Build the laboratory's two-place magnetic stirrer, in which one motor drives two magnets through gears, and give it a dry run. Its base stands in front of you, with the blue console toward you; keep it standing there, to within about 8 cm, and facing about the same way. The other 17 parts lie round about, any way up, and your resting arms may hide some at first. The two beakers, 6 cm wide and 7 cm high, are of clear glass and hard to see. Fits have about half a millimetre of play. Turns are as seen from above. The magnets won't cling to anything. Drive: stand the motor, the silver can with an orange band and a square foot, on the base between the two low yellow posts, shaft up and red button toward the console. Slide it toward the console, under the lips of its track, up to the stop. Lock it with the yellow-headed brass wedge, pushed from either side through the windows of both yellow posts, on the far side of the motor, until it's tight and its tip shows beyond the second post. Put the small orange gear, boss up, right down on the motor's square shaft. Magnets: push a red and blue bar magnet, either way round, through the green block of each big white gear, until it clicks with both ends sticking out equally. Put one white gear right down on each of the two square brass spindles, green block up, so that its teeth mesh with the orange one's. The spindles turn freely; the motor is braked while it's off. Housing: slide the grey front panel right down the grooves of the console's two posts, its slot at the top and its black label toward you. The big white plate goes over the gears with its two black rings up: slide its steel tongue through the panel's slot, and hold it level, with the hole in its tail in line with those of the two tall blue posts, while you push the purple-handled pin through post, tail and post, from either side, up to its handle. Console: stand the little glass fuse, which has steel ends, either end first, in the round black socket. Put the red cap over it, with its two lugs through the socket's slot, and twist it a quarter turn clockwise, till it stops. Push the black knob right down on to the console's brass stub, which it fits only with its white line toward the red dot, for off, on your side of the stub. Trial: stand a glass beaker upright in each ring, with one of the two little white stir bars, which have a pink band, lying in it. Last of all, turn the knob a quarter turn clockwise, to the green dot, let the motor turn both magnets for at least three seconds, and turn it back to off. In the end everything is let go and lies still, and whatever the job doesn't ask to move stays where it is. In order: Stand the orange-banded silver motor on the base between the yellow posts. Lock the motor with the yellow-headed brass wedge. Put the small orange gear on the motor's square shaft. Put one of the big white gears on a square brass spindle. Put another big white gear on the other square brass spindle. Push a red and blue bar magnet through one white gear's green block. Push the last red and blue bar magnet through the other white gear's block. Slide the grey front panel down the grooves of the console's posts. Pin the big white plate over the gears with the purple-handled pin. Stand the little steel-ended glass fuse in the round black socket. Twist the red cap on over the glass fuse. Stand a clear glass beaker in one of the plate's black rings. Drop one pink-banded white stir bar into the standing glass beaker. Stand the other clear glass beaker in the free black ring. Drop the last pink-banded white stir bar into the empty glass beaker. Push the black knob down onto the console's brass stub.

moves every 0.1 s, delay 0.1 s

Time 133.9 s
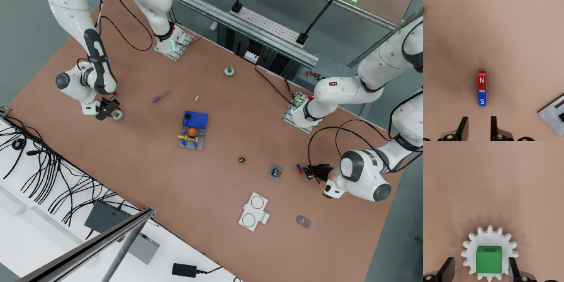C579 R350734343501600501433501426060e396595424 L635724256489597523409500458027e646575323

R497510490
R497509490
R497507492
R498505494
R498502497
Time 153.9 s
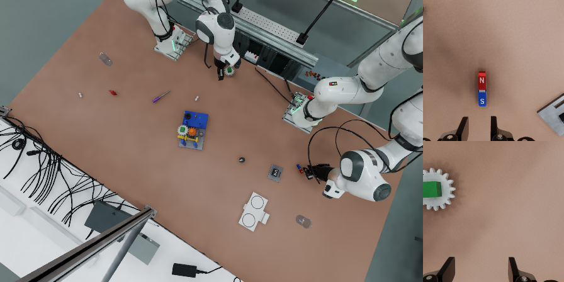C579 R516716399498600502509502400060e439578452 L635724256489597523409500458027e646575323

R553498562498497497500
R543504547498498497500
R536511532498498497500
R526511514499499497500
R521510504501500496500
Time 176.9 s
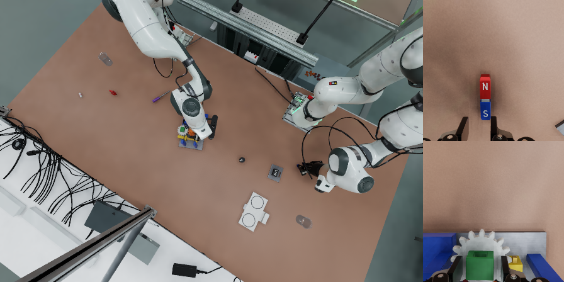C579 R486726308503600498482499402044e432609405 L635737261490597522409500459027e645577314

L495514500
L495513500
L495512500
L495511499
L495511499
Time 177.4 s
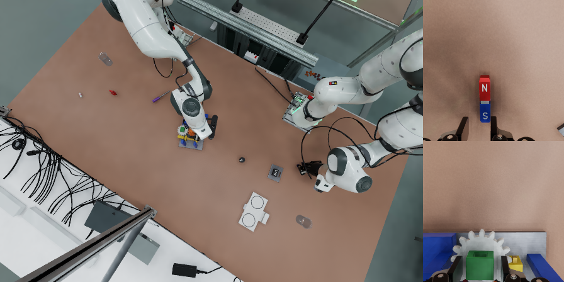C579 R486726308503600498482499402044e432609405 L635738261490597523409501459027e645577313

L495510499
L496509499
L497507498
L498504497
L499501496
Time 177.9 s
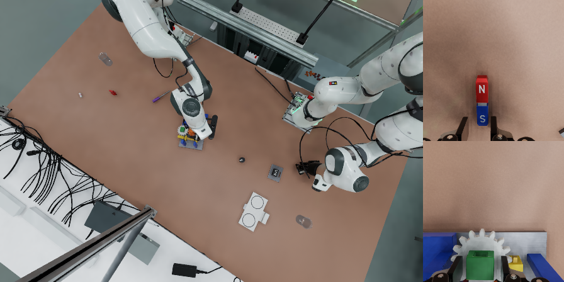C579 R486726308503600498482499402044e432609405 L634741262489597523409500458027e645578310

L500499497
L500498499
L500498500
L500498501
L500498501
L500498502
L500498502
L500498502
L500498502
L500498502
L500498502
L500498501
L501498501
L501498501
L501498500
L501498500
L501498500
L501498500
L501498500500501500493
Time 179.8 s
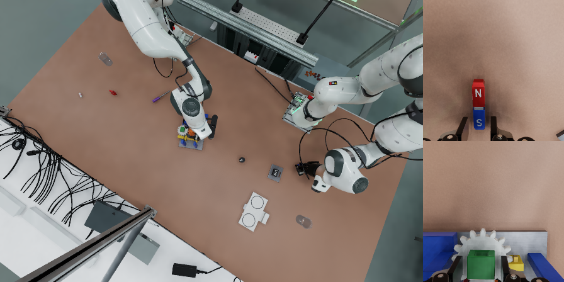C579 R486725308503600498482499402044e432609406 L634741261489597524409500458027e645579309

L501499501500501500493
L501500501500500500494
hold
hold
hold
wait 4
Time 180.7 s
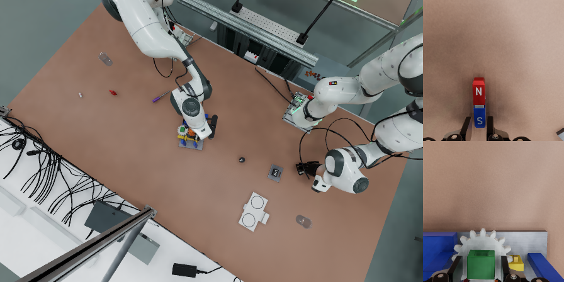C579 R486725308503600498482499402044e432609406 L634741261489597524409500459020e645578309

L500500499500500499494
L500500499500500499494
L500500499500500499494
hold
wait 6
L500500499500500499486
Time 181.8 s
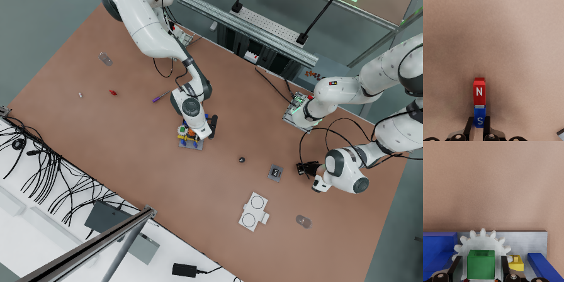C579 R486725308503600498482499402044e432609406 L634741261489597524409500459014e645578309

L500500499500500500486
L500500499500500500486
L500500499499500500489
L500500499499500500489
L500500499500500500489
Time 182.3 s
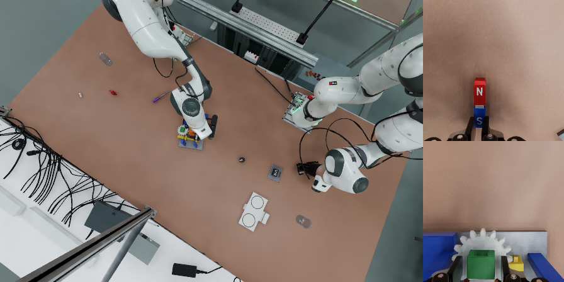C579 R486725308503600498482499402044e432609406 L634741261490597524409500459011e645578309

hold
hold
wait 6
L500500501500500500514
L500500501500500500507
L500500501500500500507
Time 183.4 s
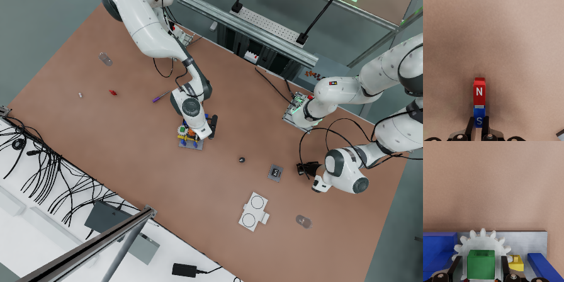C579 R486725308503600498482499402044e432609406 L634741261490597523409500458015e645578309

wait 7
L500501501
hold
L500502501
L500503501
L500503501
L500503500
L500503500
L500503500
L500503500500500500482
L500503500500500500482
